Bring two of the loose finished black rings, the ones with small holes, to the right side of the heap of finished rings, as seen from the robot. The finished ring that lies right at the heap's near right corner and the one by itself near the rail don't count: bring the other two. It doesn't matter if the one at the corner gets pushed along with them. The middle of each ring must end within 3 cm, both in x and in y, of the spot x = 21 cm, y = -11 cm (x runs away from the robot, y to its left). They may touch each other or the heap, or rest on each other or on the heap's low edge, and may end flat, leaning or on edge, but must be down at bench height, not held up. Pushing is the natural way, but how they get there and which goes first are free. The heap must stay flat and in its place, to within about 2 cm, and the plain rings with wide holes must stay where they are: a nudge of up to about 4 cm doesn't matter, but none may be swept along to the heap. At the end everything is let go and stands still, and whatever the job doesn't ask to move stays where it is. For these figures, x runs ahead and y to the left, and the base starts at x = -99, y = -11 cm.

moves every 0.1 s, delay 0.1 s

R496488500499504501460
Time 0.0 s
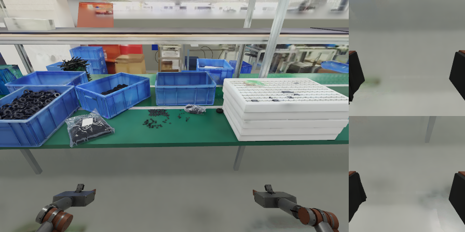C532 R612701380499567575600501501072e617656248 L384702382499567574600500501072e380656250 E500532

R493477499497509501460 L499505497
R487462499496513502471 L499505497
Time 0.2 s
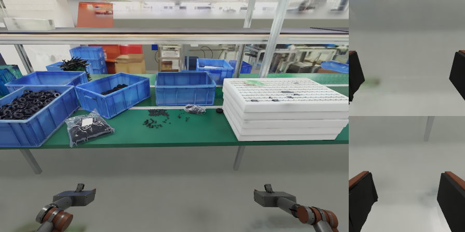C532 R611698379502568573600501497044e612657249 L384702382499567574600500501072e380656250 E500532

R484452499495517503486 L499503498
R482442501494520504494 L500502499
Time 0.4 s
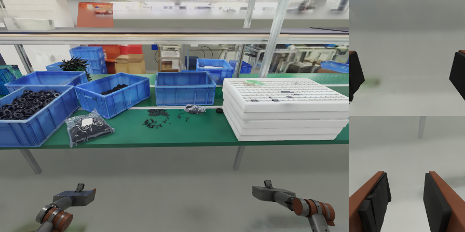C532 R609693379507571571599501489028e604657251 L384702382499567574600500501072e380656250 E500532

R479437501493521504500
R476435501494521505500
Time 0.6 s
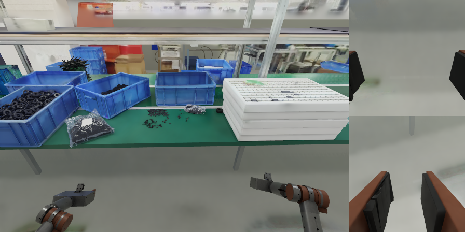C532 R605678378518576563595502470024e586654261 L384702382499567574600500501072e380656250 E500532

R477433501494522505500e462470557
R478433502494522504500e475466560
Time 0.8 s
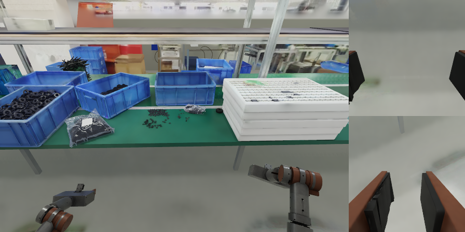C532 R601665377526580554588503453024e574647273 L384702382499567574600500501072e380656250 E500532

R481436502495520502500
R484445502496517502500
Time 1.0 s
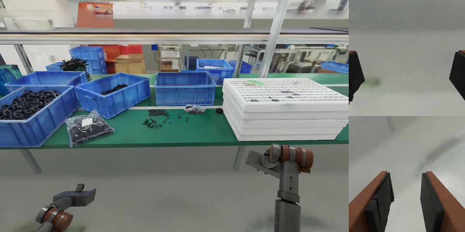C532 R599654377531582547581502442023e570642282 L384702382499567574600500501072e380656250 E500532

R483452502496515503500e494466545
R489466501497511502500e510479536
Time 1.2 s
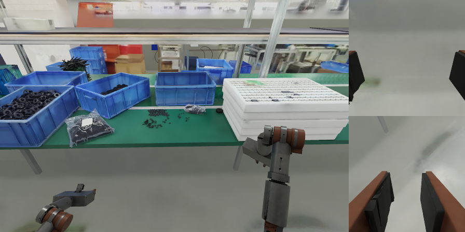C532 R595642377536584540573501432023e563633292 L384702382499567574600500501072e380656250 E500532

R496476503499506500500
R498489501
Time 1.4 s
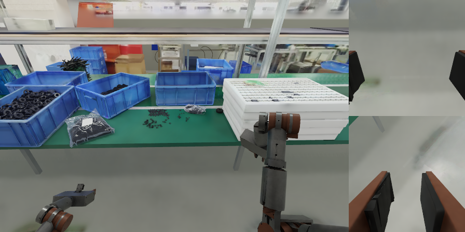C532 R591634377538586533566500425023e565627300 L384702382499567574600500501072e380656250 E500532

R500497501e507500505
Re507502502
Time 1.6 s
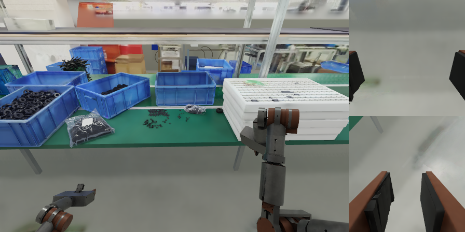C532 R591631377538587533564501424023e565626302 L384702382499567574600500501072e380656250 E500532

hold
hold
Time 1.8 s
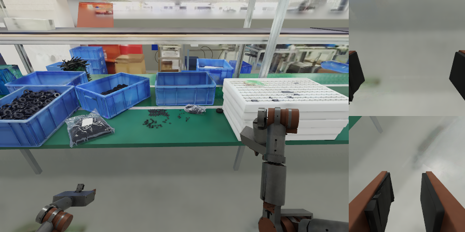C532 R591632377538587532564500423023e566626303 L384702382499567574600500501072e380656250 E500532

B505500506
B510501512
B515501517
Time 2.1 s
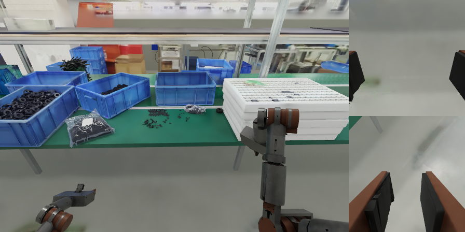C532 R591632377538587533564500424023e566626303 L383702381499567574600500501072e380656250 E500532

B518502519
B519502521
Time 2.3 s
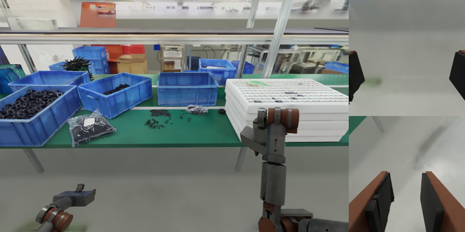C532 R594630383539587532563500423023e568624308 L386700389500567574600500500072e381654257 E500532

B519503521
B519503521
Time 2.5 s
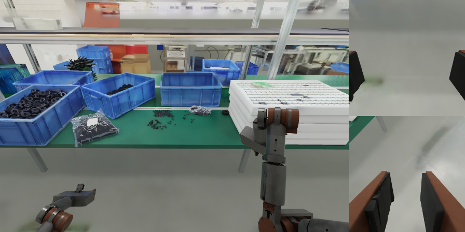C532 R594630379538587533565500424023e570625305 L387701382499567574600500502072e384655250 E500532

B520503521
B520503521
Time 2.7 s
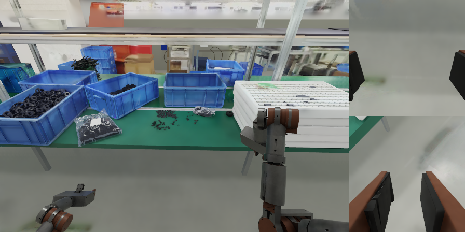C532 R593631381538587533565500424023e568625306 L385701384499567574600500502072e382655252 E500532

B520503521
B520503521
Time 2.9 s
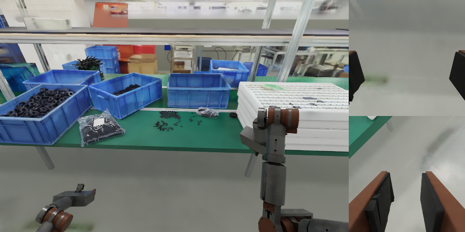C532 R593631381538587533565500424023e568625306 L385701384499567574600500502072e382655252 E500532

B519503522
B519502522
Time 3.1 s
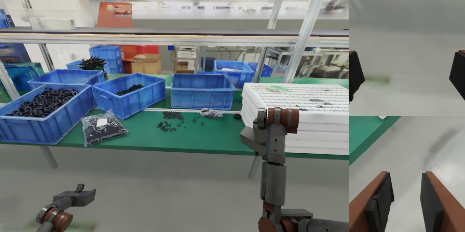C532 R593633376538587532564500423023e568627301 L386703380499567574600500501072e382657248 E500532

B519502521
B520502521
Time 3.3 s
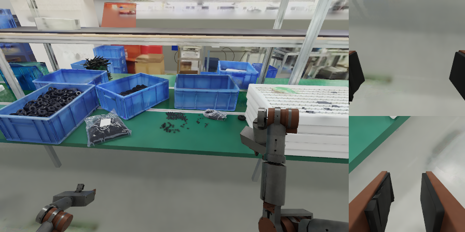C531 R590628379538587532564500423023e565623305 L383699384499567574600500501072e379653252 E500532

B520503521
B520503521
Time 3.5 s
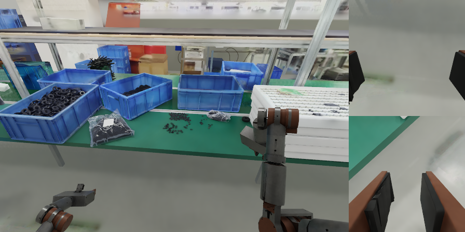C532 R593630379538587533565500424023e568624305 L385700383499567574600500502072e382654251 E500532

B520503522
B520503522
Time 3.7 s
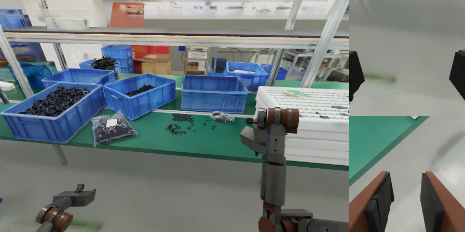C532 R593630380538587533565500424023e568624306 L385700383499567574600500502072e383654251 E500532

B520503522
B519503521
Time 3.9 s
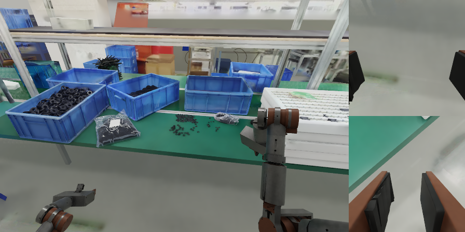C532 R592632381538587533565500424023e567626306 L384702384499567574600500502072e381656252 E500532

B519502521
B519502521
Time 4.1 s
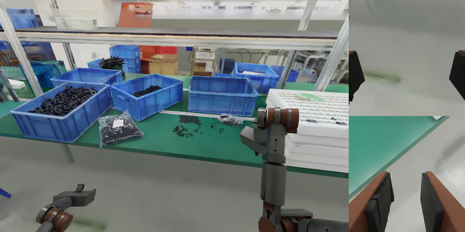C532 R592629381538587533565500424023e567624306 L384700385499567574600500502072e381653253 E500532

B520502521
B520502521
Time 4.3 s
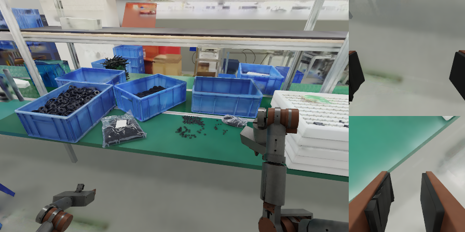C532 R593630377538587532564500423023e567625302 L385701382500567574600500500072e380654251 E500532

B520503521
B520503521
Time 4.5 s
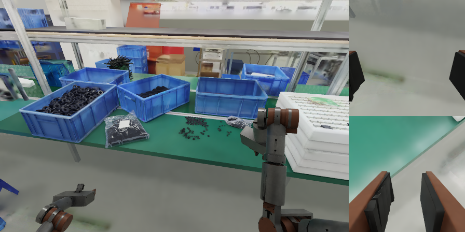C532 R593629379538587533565500424023e569623304 L385699381499567574600500502072e383653249 E500532

B519503522
B519502522
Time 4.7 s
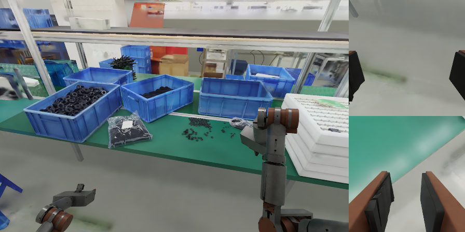C532 R592628379538587533565500424023e567623304 L384698382499567574600500502072e381652250 E500532

B519502522
B520502522
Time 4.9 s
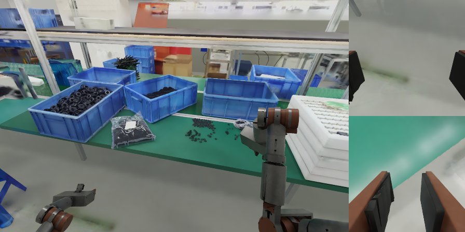C532 R593631377538587532564500423023e568626303 L386701382499567574600500501072e382655250 E500532

B520503521
B520503521
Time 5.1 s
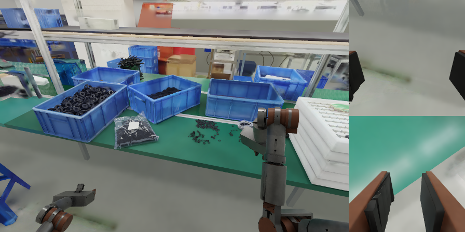C532 R593633383538587533565500424023e568628308 L385704386499567574600500502072e382658254 E500532

B520503521
B520502521
